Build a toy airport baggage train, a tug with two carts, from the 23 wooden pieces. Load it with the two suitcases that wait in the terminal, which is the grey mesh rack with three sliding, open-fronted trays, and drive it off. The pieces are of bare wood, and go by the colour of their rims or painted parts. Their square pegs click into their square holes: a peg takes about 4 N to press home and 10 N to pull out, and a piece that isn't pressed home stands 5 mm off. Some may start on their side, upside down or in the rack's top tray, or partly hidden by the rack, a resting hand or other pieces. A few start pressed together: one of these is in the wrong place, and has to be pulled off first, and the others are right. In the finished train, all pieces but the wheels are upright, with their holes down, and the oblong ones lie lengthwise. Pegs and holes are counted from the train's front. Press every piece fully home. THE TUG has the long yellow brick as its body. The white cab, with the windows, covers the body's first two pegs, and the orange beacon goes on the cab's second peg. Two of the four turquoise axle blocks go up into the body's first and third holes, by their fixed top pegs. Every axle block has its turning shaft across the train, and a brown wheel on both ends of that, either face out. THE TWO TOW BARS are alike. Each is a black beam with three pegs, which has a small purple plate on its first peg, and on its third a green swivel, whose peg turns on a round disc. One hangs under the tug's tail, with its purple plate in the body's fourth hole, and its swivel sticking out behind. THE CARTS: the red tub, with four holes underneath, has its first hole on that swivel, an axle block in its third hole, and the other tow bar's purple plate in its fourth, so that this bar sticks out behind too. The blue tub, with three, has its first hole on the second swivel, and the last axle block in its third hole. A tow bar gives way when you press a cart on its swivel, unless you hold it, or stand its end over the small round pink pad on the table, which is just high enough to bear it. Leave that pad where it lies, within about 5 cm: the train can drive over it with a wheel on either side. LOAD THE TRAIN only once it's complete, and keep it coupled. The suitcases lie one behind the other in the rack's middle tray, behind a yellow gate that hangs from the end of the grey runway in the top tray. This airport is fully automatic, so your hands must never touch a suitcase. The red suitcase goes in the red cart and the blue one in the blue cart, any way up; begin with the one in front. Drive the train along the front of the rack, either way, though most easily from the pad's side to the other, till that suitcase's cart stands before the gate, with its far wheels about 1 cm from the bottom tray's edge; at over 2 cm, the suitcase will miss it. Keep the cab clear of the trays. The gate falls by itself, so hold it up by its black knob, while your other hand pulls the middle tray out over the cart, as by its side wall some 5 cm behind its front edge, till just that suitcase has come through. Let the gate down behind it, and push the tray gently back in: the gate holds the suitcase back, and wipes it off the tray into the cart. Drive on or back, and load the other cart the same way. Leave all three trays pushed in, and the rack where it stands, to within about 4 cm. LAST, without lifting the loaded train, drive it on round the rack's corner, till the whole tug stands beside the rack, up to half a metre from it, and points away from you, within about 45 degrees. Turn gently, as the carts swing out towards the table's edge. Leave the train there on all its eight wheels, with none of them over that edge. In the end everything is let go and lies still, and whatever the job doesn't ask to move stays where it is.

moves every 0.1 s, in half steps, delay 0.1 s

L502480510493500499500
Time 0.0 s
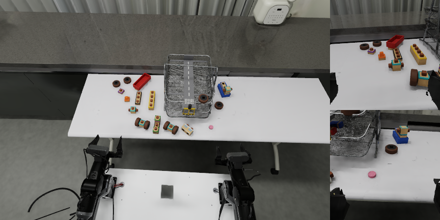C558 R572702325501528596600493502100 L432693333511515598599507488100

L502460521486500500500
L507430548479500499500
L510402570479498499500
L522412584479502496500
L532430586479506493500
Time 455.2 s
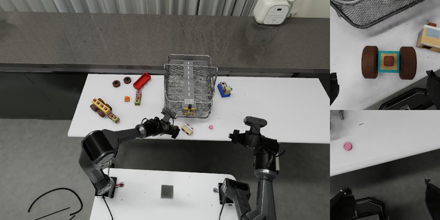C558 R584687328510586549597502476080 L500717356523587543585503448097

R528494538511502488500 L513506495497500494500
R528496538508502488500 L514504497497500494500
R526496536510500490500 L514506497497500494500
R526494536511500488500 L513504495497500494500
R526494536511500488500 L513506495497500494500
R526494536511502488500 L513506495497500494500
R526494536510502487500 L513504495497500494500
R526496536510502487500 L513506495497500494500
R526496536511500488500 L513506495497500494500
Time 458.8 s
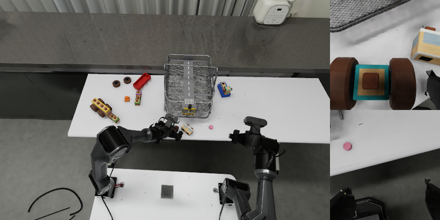C558 R584688328510587549597502476080 L508730360534580550584498445097

R528494538511502488500 L490500510501492501500
R528494538510502487500 L490500510501492501500
R528494538511502488500 L490500510500492503500
R526494536511500488500 L490500510500494503500
R528494538511500488500 L490500510501494501500
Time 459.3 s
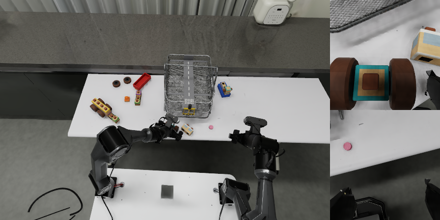C558 R584688328510587549597502476080 L508730360535580550584498445097

R528494538511502488500 L489500509501492501500
R529494536510502487500 L489500509501490501500
R528494538511502488500 L489500509500492503500
R526494536511500488500 L489500509500492503500
R526494536511500488500 L489500509500492503500
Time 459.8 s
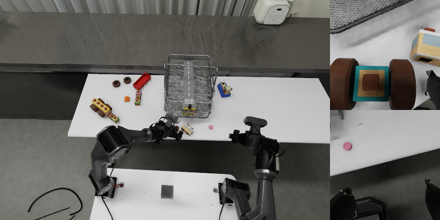C558 R584688328510587549597502476080 L508730360535580550584498445097

R526494536511502488500 L489500509501492501500
R528496538510502487500 L489500509501492501500
R528496538511502488500 L489500509501490501500
R526494536511500488500 L489500509501492501500
R528494538510500487500 L489500509501492501500
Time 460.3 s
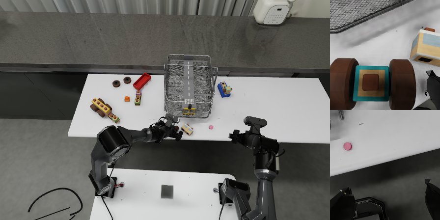C558 R584688328510587549597502476080 L508730360535580550584497445097

R528496538511500488500 L489500509500492503500
R528494538511502488500 L487502507500492503500
R526494536511502488500 L487502507502492504500
R528494538511502488500 L486498512503490503500
R526494536511500488500 L482496516504488504500
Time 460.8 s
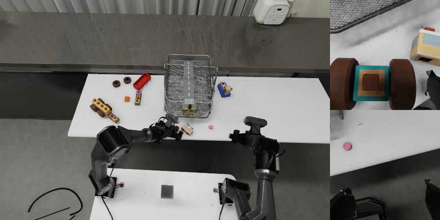C558 R584688328510587549597502476080 L508730360535580550584498445097

R526496536511500488500 L478496518506488506500
R526496536510502490500 L475494520507488507500
R528496538510502487500 L476494519506488506500
R528494538511502488500 L479496516504488504500
R526494536511500488500 L481496515504490504500
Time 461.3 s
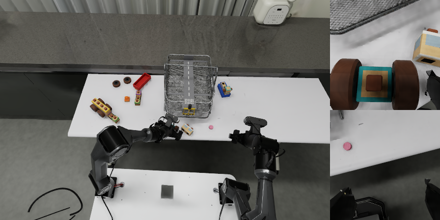C558 R584688328510587549597502476080 L507730361534579551584499446097

R526494536511500488500 L481496515504490504500
R526494536511500488500 L481496515504490504500
R528494538510502487500 L481496515504488504500
R528496538510502487500 L481496515504488504500
R526494536510502490500 L479496513503490506500
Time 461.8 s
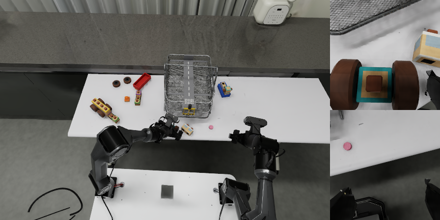C558 R584688328510587549597502476080 L507730361534579551584499446097

R528494538511500488500 L481496515503490506500
R528494538511500488500 L481496515504490504500
R529494536511500488500 L481494515503488503500
R526494536511500488500 L481496515503488503500
R526494536510502487500 L481496515504490504500
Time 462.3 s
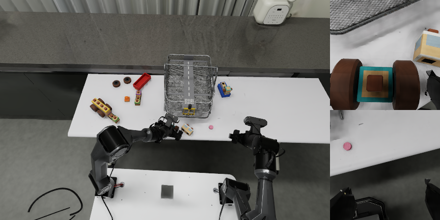C558 R584688328510587549597502476080 L507730361534579551584499446097

R526494536510502487500 L482496513504490504500
R526494536511502488500 L482496513504490504500
R529494536511500488500 L482496513504490504500
R529494536510500487500 L482496513504490504500
R529496536510502487500 L482496513504490504500
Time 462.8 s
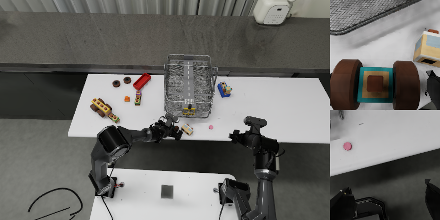C558 R584688328510587549597502476080 L507730361534579551584499446097

R526494536511502488500 L482496513504490504500
R526494536511500488500 L480496512503490506500
R528494538511500488500 L480496512503490506500
R526494536511500488500 L482496513504490504500
R526496536511502488500 L482496513503488503500
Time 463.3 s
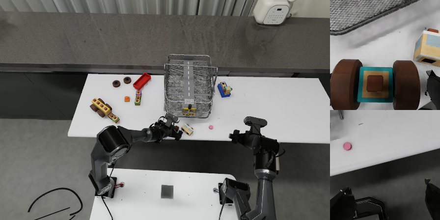C558 R584688328510587549597502476080 L507730361534579551584499446097

R528496538510502487500 L482496513503488503500
R528494538511502488500 L482496513504490504500
R526494536511502488500 L478494515504488504500
R526494536510500487500 L476492516506488506500
R528494538511500488500 L476494516504488507500
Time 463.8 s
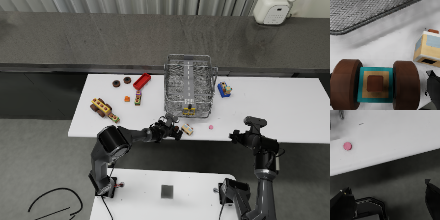C558 R584688328510587549597502476080 L507730361533579551584499446097

R528494538511500488500 L478494515504488507500
R528494538511502488500 L479494513504488504500
R526494536510502487500 L481492515503488503500
R526494536511502488500 L482492513503488503500
R526494536511502488500 L482492513504490504500
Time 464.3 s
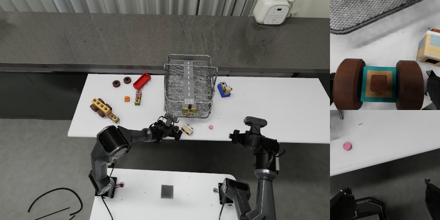C558 R584688328510587549597502476080 L506730361532579552585500447097

R528494538510500487500 L482492513504490504500
R528494538511500488500 L483492515503490503500
R528494538511500488500 L483492515503488503500
R529494536511502488500 L483492515503488503500
R528494538510502487500 L483492515504488501500
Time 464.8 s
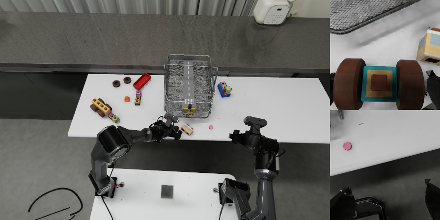C558 R584688328510587549597502476080 L506730361532580551584501446097

R528494538511502488500 L483492515504490501500
R526494536511500488500 L482492513503490503500
R528494538511500488500 L482492513504490504500
R528494538511502488500 L483494512504490504500
R528494538510502487500 L483492512503490503500
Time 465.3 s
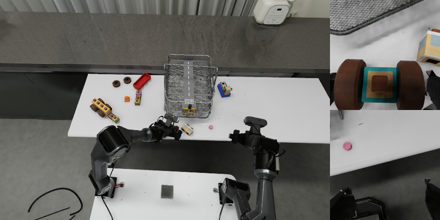C558 R584688328510587549597502476080 L506730362532579552584501446097

R528494538511502488500 L482492513503488503500
R526494536511500488500 L482492513503488503500
R526494536510500487500 L483492512503490503500
R528494538511500488500 L483492512503490503500
R528494538511502488500 L483492512503490503500
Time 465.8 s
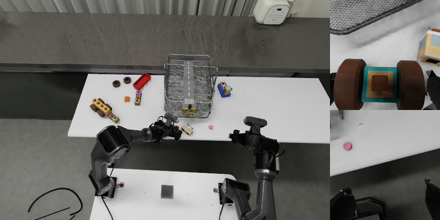C558 R584688328510587549597502476080 L506730362532580552584501447097

R526494536511502488500 L483492512504488501500
R528494538511502488500 L483492512504488501500
R526494536511500488500 L483492512503488503500
R526494536511500488500 L482494513504490504500
R526496536511502488500 L482492513504492504500
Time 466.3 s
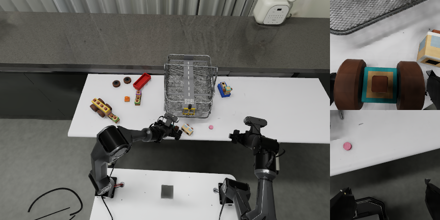C558 R584688328510587549597502476080 L506730362532579552585500447097

R528494538510502487500 L482492513504490504500
R528494538511502488500 L483494512504490504500
R526494536511500488500 L483494512503490503465
R528494538510500487500 L482492513503490503465
R528494538511500488500 L482492513504490504478
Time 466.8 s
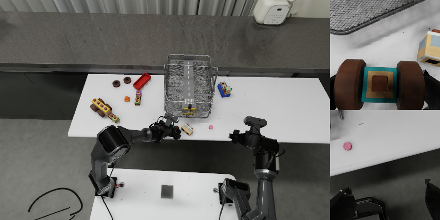C558 R584688328510587549597502476080 L506730362532579552585500447080

R528494538511502488500 L483494512503490503487
R526494536511502488500 L483494512503490503487
R528494538511502488500 L483492512503490503487
R526494536511500488500 L483494512503490503490
R526494536511500488500 L483492512503490503490
R526494536511502488500 L483492512503490503490
R528494538510502487500 L483494512503490503490
R528494538511502488500 L483492512503490503490
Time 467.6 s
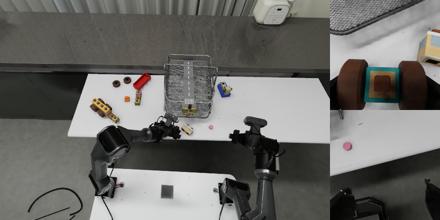C558 R584688328510587549597502476080 L506730362532579552585500447075

R526494536511500488500 L483494512503490503490
R526494536511500488500 L483494512504490504490
R528494538511500488500 L483492512503490503490
R528494538510502487500 L483494512503490503490
R528494538510502487500 L483494512503490503490
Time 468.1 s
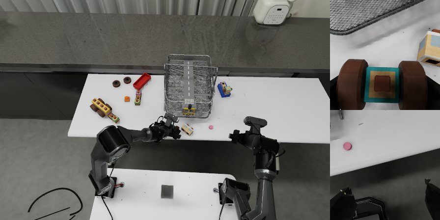C558 R584688328510587549597502476080 L506730362532579552585500447075

R526494536511502488500 L483492512503490503490
R528494538511500488500 L483494512503490503490
R528494538511500488500 L483494512503490503490
R529494536511500488500 L483492512503490503490
R528494538511502488500 L483492512503488503490
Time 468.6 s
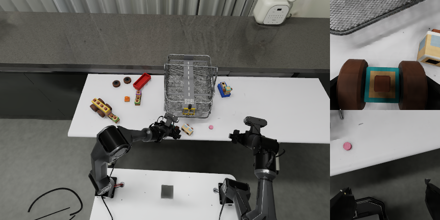C558 R584688328510587549597502476080 L506730362532579552585500447075

R528494538511502488500 L483492512503490503490
R526494536510502487500 L483494512503490503490
R526494536511500488500 L483492512504490504490
R526494536511500488500 L483494512503490503490
R528494538511500488500 L483494512503490503490
